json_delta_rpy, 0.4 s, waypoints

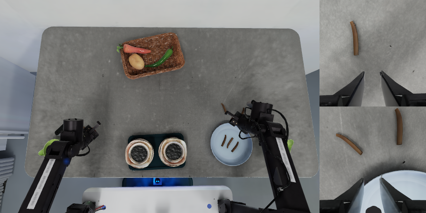R 372 -353 67, 22 3 -97, -54 -83 -15, 20. L 322 286 66, 22 2 -97, 67 -73 14, 21. Camera 303 -6 853, 18 -1 -98, -1 -100 1

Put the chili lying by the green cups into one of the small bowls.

{"right": {"position": {"x": 42.1, "y": -68.0, "z": -23.7}, "rotation": {"roll": -7.0, "pitch": 4.9, "yaw": 2.9}, "grip": 0.24}, "left": {"position": {"x": 20.3, "y": 43.5, "z": -21.2}, "rotation": {"roll": 5.2, "pitch": 5.4, "yaw": 2.1}, "grip": 0.24}}
